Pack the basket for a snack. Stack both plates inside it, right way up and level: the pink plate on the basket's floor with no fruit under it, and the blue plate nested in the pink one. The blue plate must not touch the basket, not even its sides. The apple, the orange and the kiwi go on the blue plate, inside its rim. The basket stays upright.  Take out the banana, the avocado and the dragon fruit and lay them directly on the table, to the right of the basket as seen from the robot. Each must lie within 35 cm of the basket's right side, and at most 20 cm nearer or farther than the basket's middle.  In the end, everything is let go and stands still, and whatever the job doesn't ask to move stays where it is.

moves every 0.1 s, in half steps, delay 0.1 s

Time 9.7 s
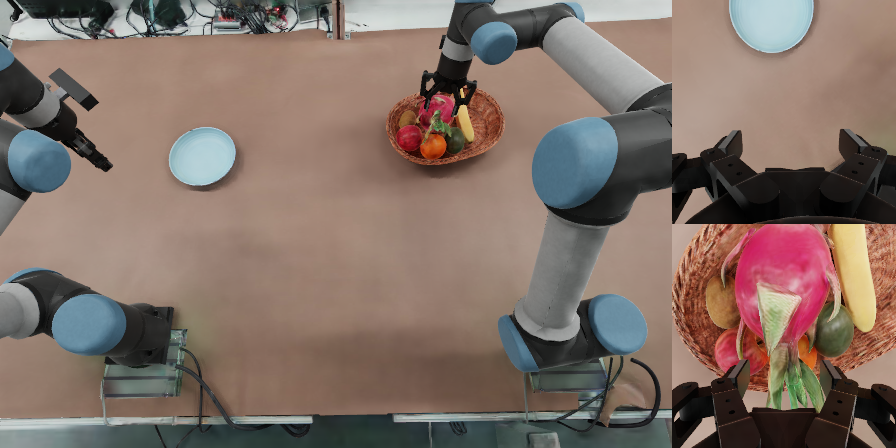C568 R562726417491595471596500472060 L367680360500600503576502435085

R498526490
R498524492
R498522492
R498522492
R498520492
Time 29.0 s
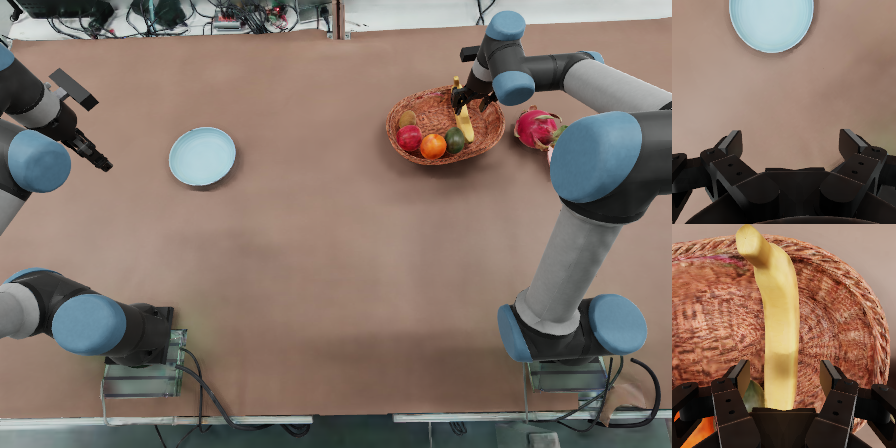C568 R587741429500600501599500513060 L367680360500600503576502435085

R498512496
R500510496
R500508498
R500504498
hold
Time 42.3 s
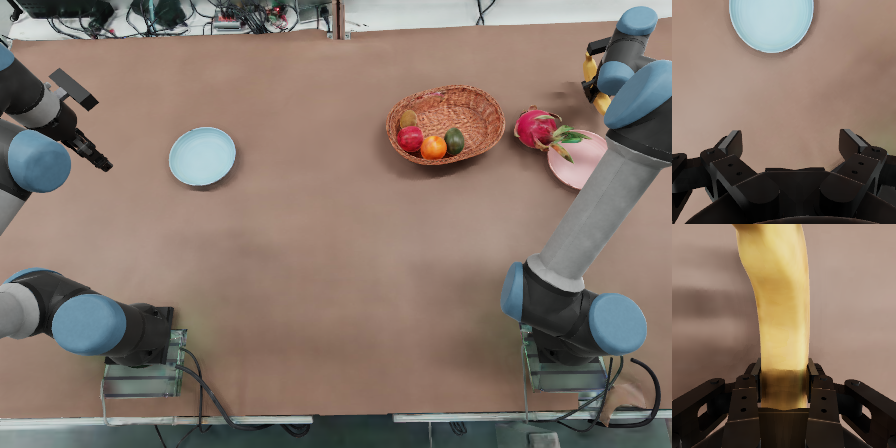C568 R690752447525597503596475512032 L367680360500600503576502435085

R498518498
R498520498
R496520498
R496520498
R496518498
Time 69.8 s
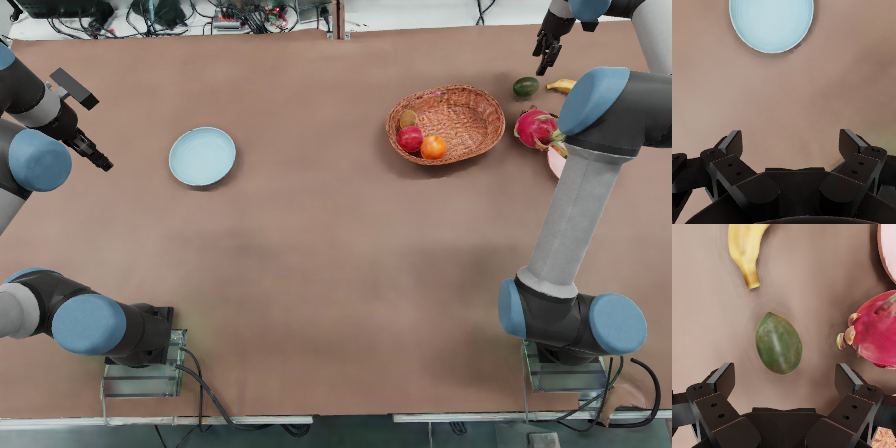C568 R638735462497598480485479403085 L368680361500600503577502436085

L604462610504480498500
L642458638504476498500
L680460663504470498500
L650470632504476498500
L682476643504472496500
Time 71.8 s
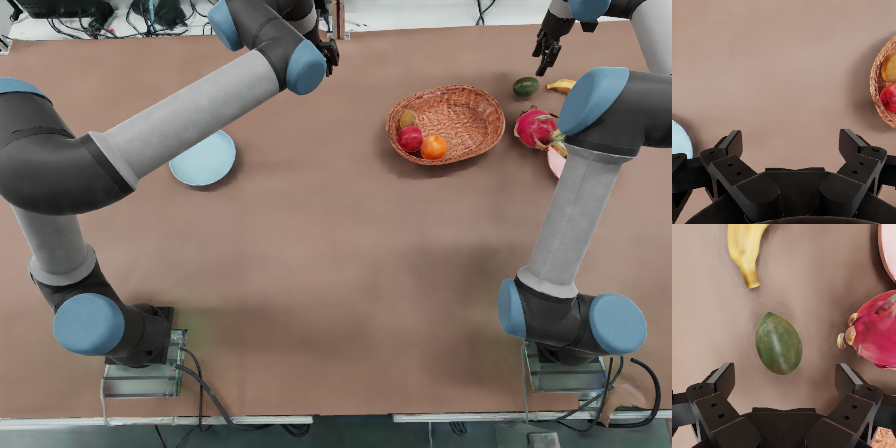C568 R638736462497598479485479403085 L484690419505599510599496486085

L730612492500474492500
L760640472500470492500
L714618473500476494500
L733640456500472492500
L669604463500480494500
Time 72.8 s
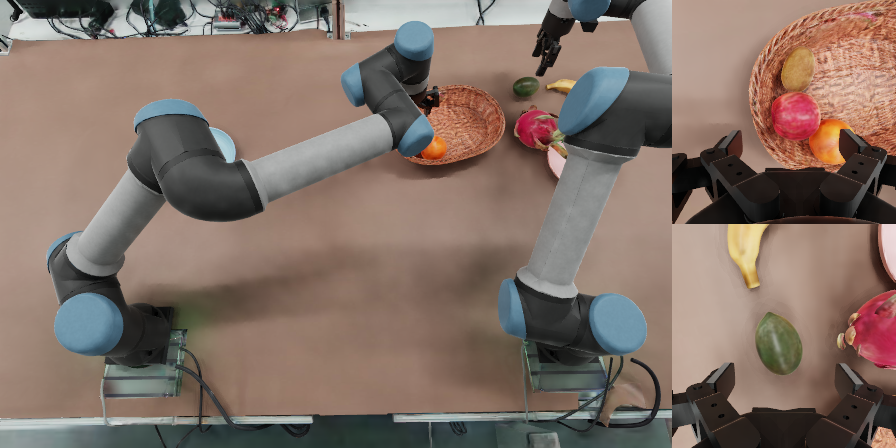C568 R638736462497598479485479403085 L543725410510599511599489510085

L609596442500484496500
L571564461500490498500
L540538477500494498500
L522520488
L512512494
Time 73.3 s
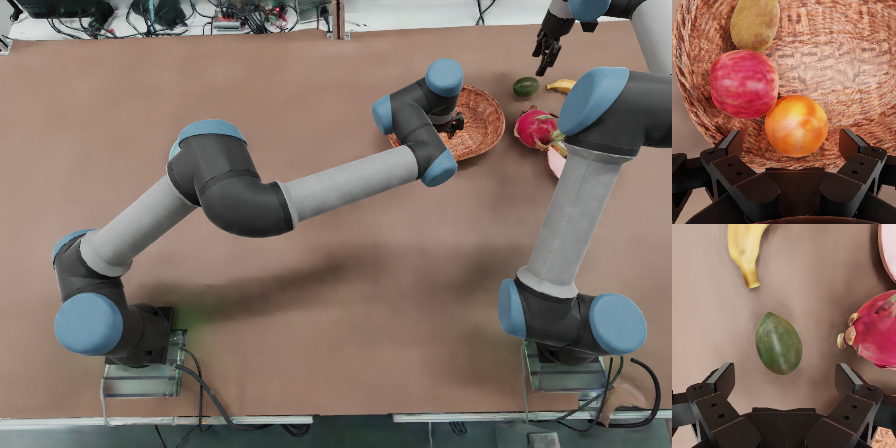C568 R638736462497598479485479403085 L559738402511599511598487518085

L506506496
L504504498
L502504498
hold
hold
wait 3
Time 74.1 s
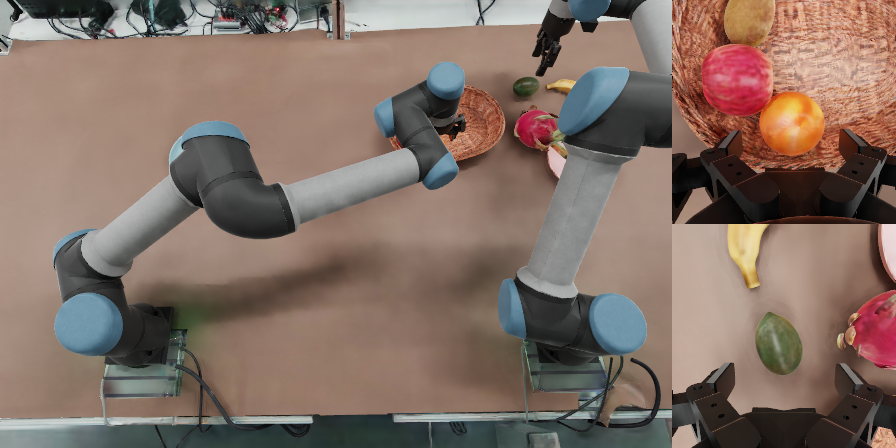C568 R638736462497598479485479403085 L560739401511599511597487518085

L502510502500500498500
L504520502502500494500
L506526504502500490500
L506530504502500490500
L506526506502500488500
L504516506502500490500
L504512506502500492500
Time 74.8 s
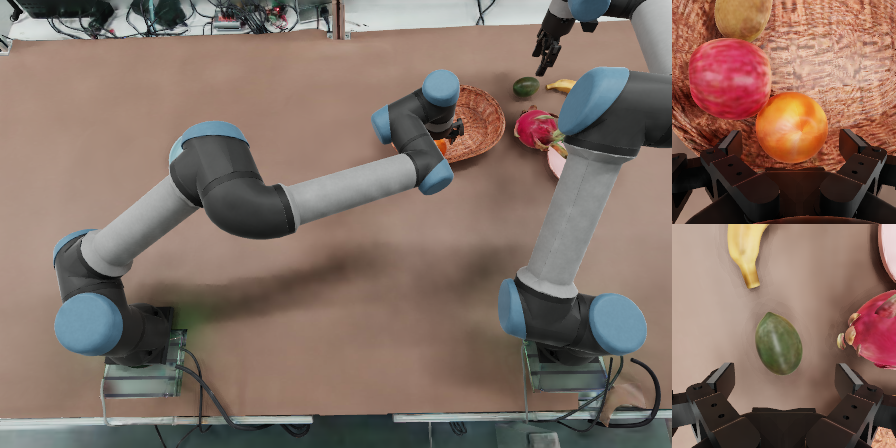C568 R638736462497598479485479403085 L561744401515598512597483518085

L504510506
L504508506
L504508506
L502512506
L502512506
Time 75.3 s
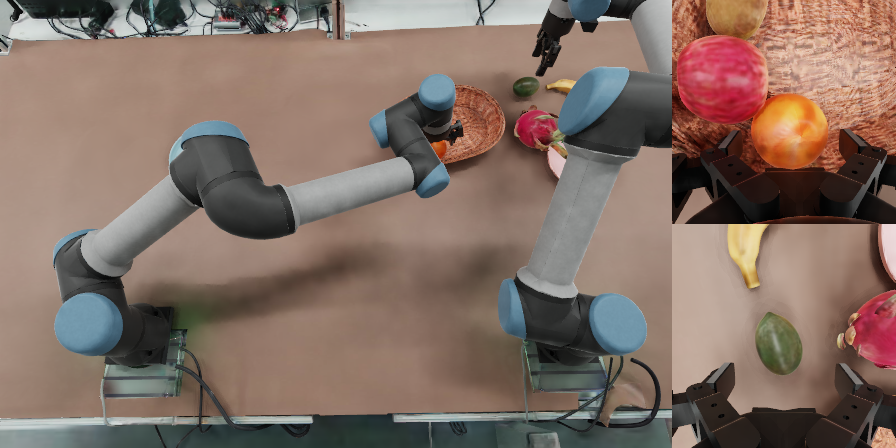C568 R638736462497598479485479403085 L562746402518598513596480518085

L500512506
L502510506
L502510506
L502508506
L502506506
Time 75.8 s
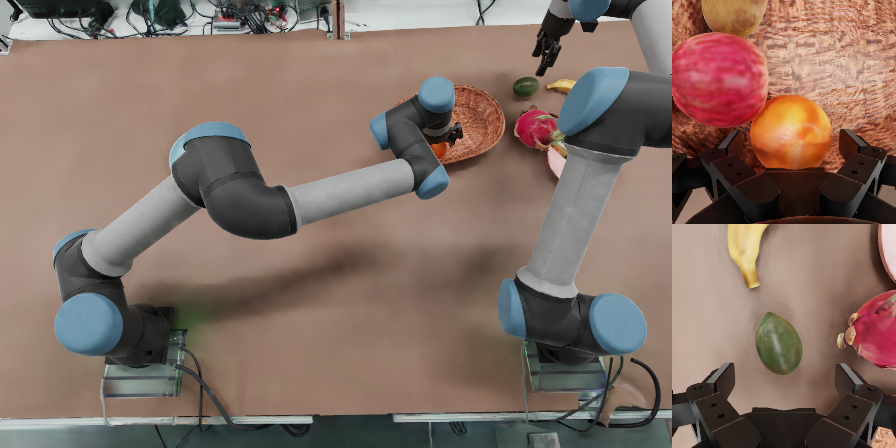C568 R638736462497598479485479403085 L562748402518598513596480518085

L502506506
L502504506
L502504506
L502504506
L502504506
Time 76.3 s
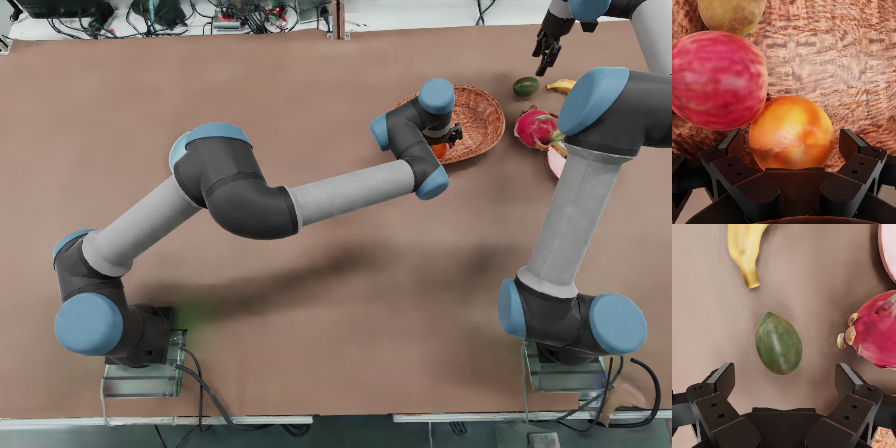C568 R638736462497598479485479403085 L562750402518598513596480518085

L502504504
L502504504
L502504504
L502504506
L500502506
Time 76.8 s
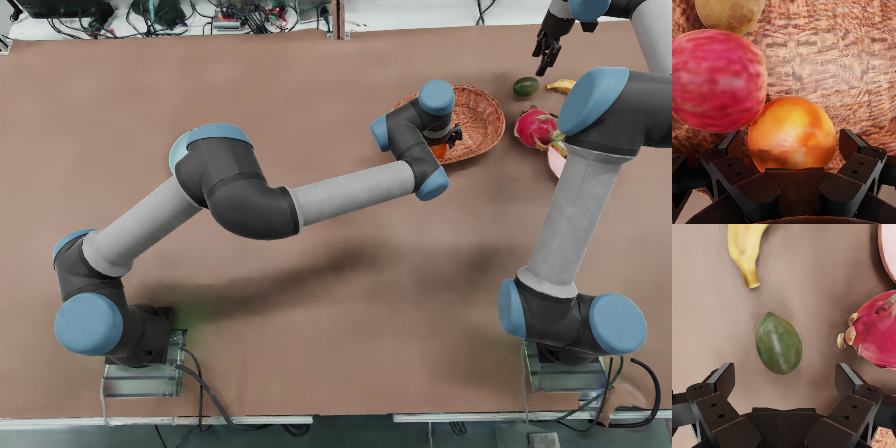C568 R638736462497598479485479403085 L562751402518598513596480518085

L500500504
L500498504
L500498504
L500498504
L500498504
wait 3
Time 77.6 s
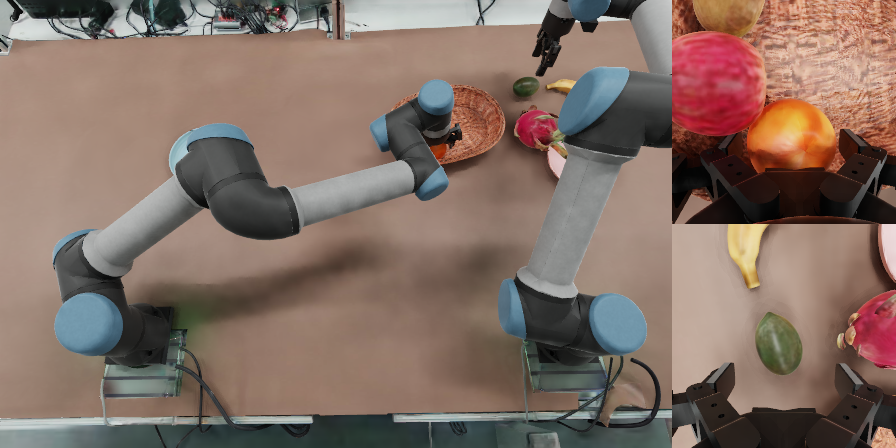C568 R638736462497598479485479403085 L562751403518598513596480518085

hold
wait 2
L500502498500500500460
L500502498500500500460
L500502498500500500460
hold
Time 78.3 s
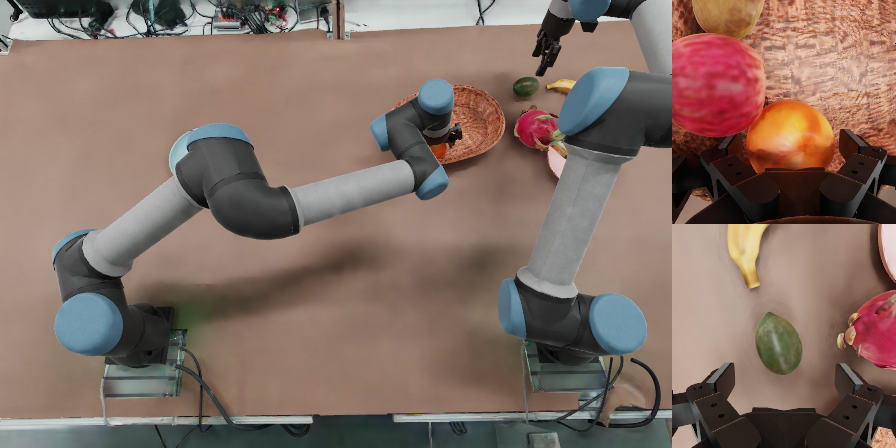C568 R638736462497598479485479403085 L563751403518597513596480518072

L500502498500500500460
L500502500500500500460
L498500500500500502460
L498500500500500502460
L498500498
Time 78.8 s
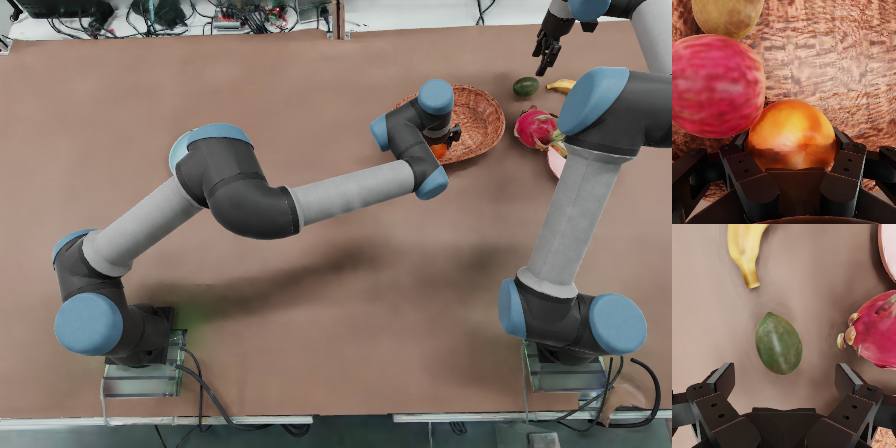C568 R638736462497598479485479403085 L563751403518597513596480518064

L500502498
L500502500
hold
L500490500
L500478500
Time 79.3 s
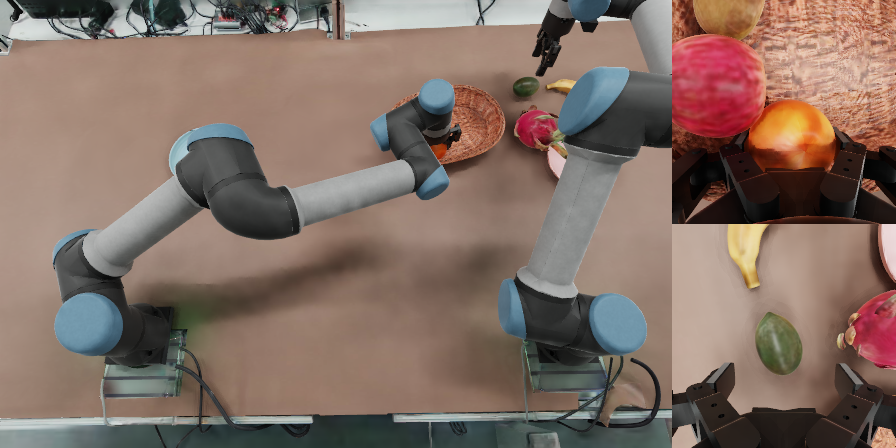C568 R638736462497598479485479403085 L562751403517598513596480518064

L500466500
L502454500
L502444500
L504450500
L504446500
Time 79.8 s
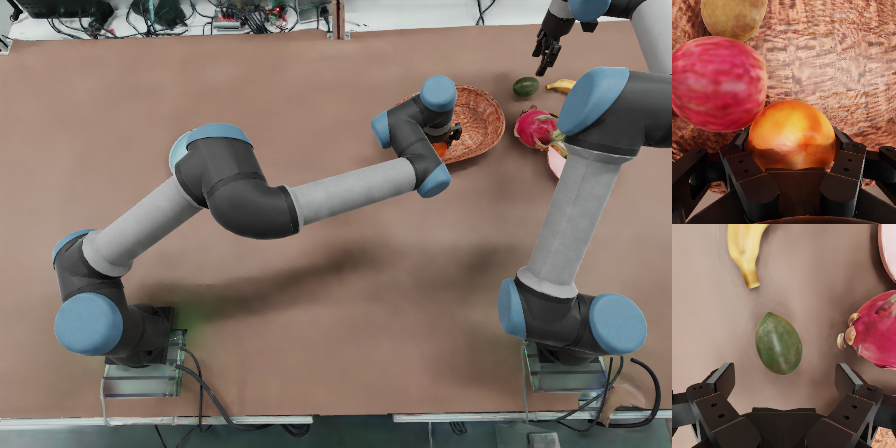C568 R638736462497598479485479403085 L562748403516598512597482518064

L504444502
L504440502
L504436502
L504434502
L504432502
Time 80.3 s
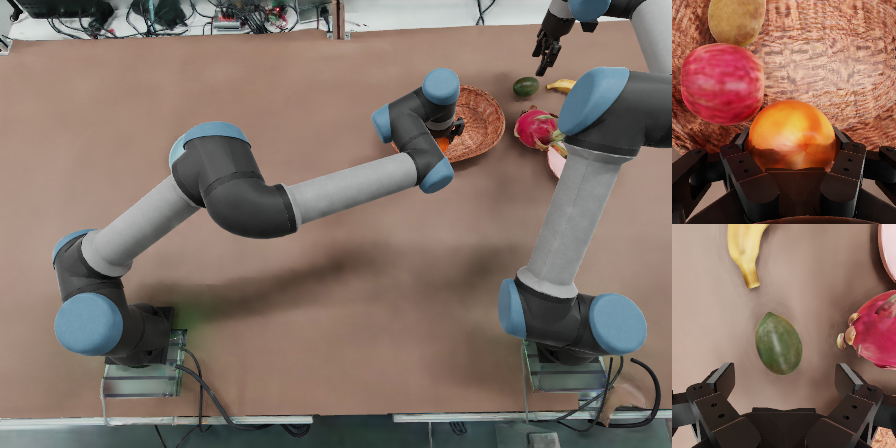C568 R638736462497598479485479403085 L562742403516598512597482518064

L504436502
L502436502
L502436502
L502434502
L502432502
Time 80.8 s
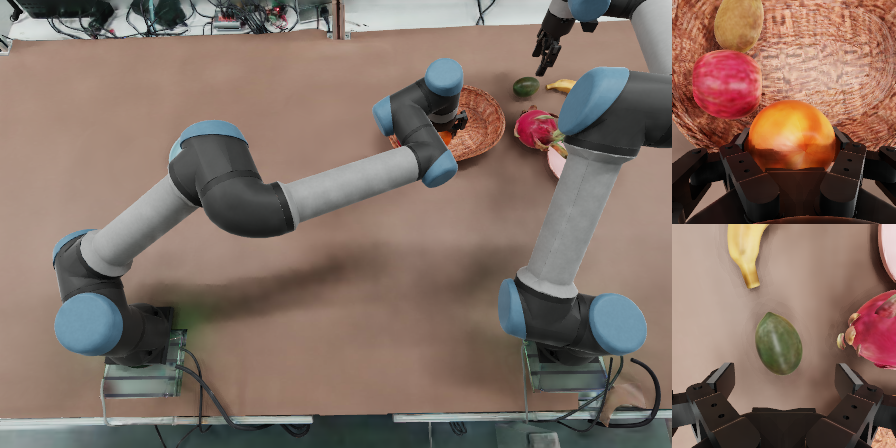C568 R638736462497598479485479403085 L562735403516598512597482518064

L502432502
L502442502
L502454502
L502466502
L504474502
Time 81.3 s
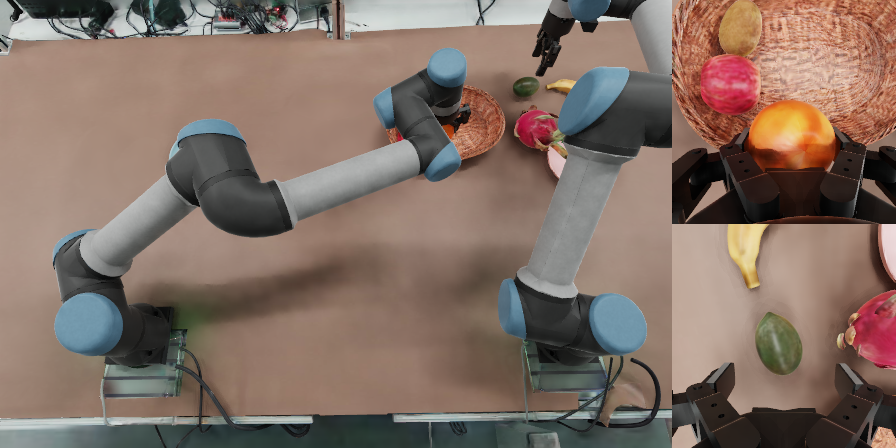C568 R638736462497598479485479403085 L562729403516598512597482518064

L504478502
L502480502
L502486500
L500492500
hold
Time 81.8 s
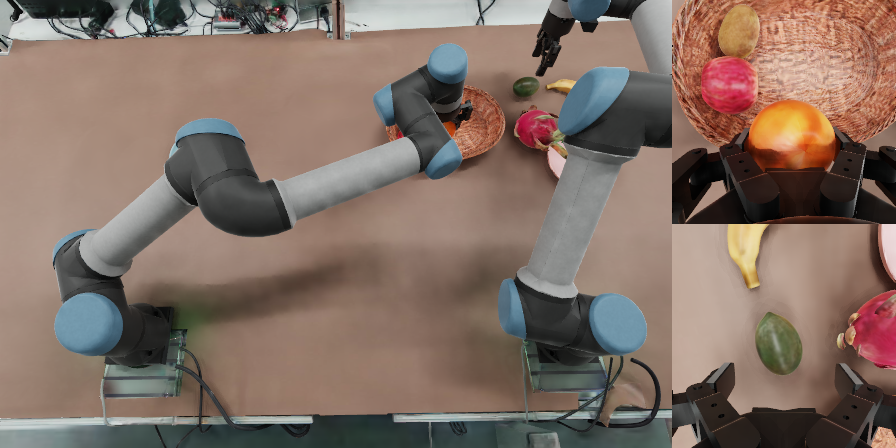C568 R638736462497598479485479403085 L562726403517598513596480518064

hold
L500506500
L500508500
L500508500
L500508500
L500508500
L500508500
L500506500
L500504500
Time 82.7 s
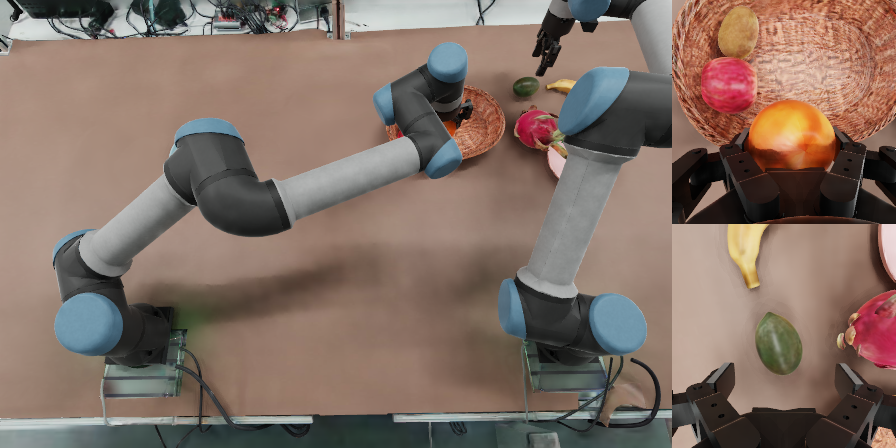C568 R638736462497598479485479403085 L563726403518598513596480518064

hold
hold
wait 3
L494500504
L480502518
L453504537
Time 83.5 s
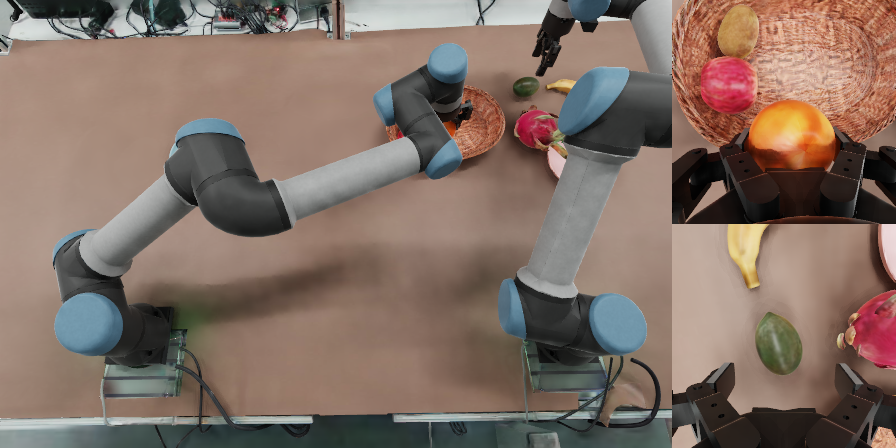C568 R638736462497598479485479403085 L562727403517598513596481518064

L423504561
L387504582
L350506602498502500490
L314510613
L280514619
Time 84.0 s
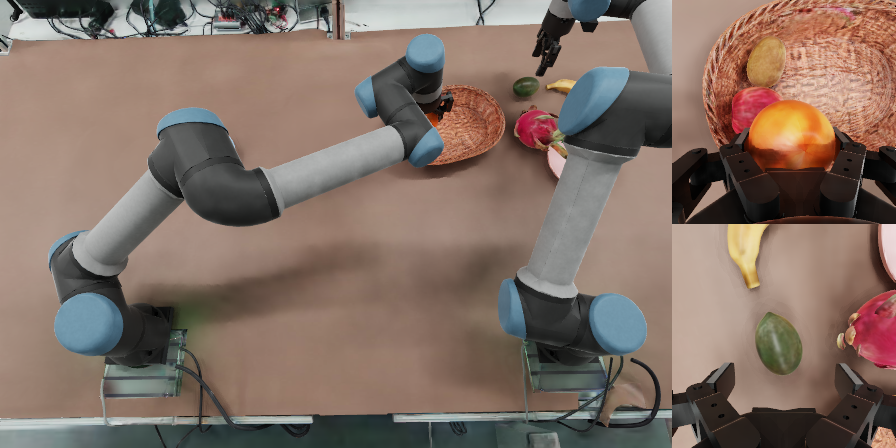C568 R638736462497598479485479403085 L547729414517598512597481518064

L321510591
L297512587
L269516580
L227520576
L277516557
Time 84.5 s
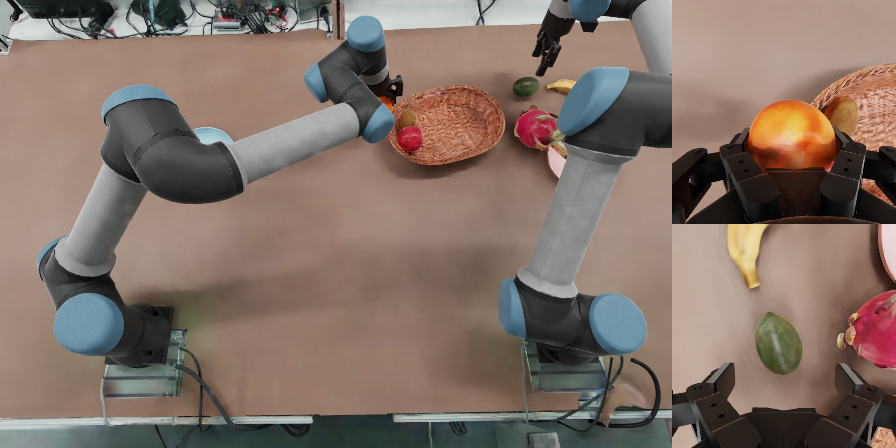C568 R638736462497598479485479403085 L519731428517598511597481518064

L251520544
L232524526
L284518515
L258522500
L240524482
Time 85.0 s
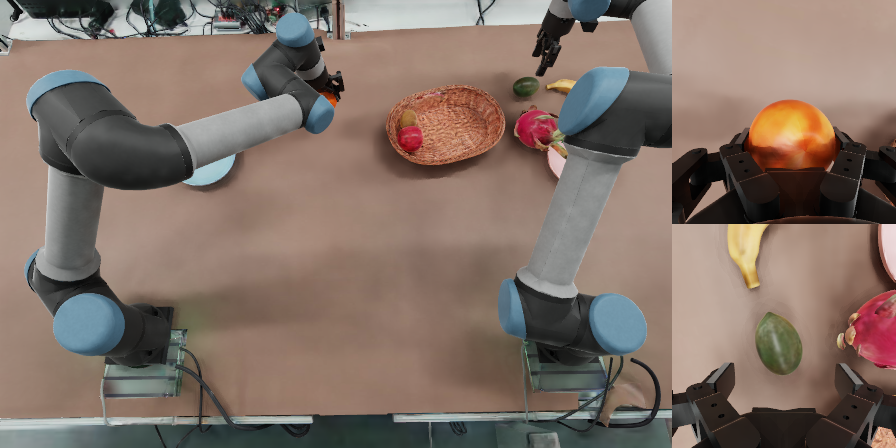C568 R638736462497598479485479403085 L478736435517598511597481518064

L292518481
L271522464
L261524446
L247528428
L299522437
